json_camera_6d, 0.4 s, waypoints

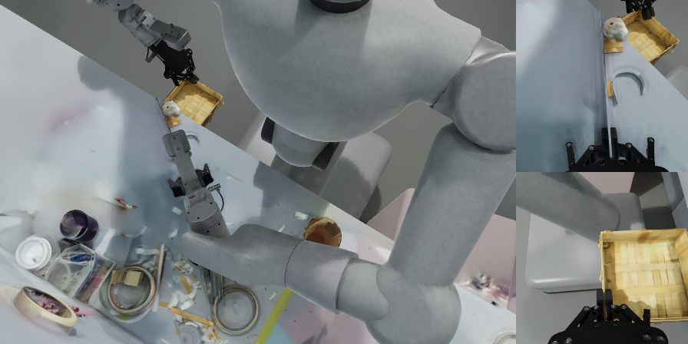R -162 -233 1119, 59 57 56, -53 80 -26, 2. L -154 2 986, -29 -38 88, 91 -39 13, 2. Camera 952, 0 -30 -95
{"right": {"position": [-0.162, -0.233, 1.119], "rotation": [0.601, 0.148, -0.785, -0.535, 0.805, -0.257], "gripper": 0.002}, "left": {"position": [-0.154, 0.002, 0.986], "rotation": [-0.292, -0.840, -0.458, 0.912, -0.388, 0.131], "gripper": 0.002}}

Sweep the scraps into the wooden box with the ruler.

{"right": {"position": [-0.161, -0.232, 1.118], "rotation": [0.601, 0.148, -0.786, -0.534, 0.805, -0.257], "gripper": 0.000}, "left": {"position": [-0.144, -0.001, 0.989], "rotation": [-0.281, -0.848, -0.450, 0.922, -0.368, 0.119], "gripper": 0.000}}
